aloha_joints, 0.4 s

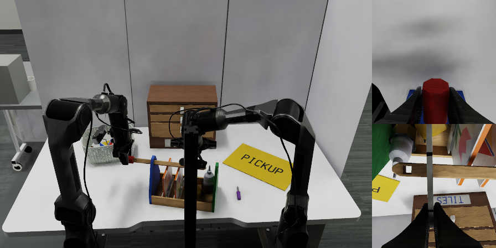R joints 67 98 -70 -36 63 -92, 240 -32 187, 52 -6 -85, 12 99 0, 4. L joints -19 92 -62 -5 62 -90, 275 203 138, -2 -7 -100, 98 -21 0, 25. Camera -657 28 870, 84 -3 -54, -4 -100 0
[-0.325, 1.604, -1.085, -0.088, 1.090, -1.565, 0.25, 1.166, 1.708, -1.227, -0.622, 1.098, -1.605, 0.04]

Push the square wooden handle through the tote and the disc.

[-0.362, 1.616, -1.099, -0.100, 1.088, -1.592, 0.00, 1.166, 1.708, -1.227, -0.622, 1.098, -1.605, 0.00]
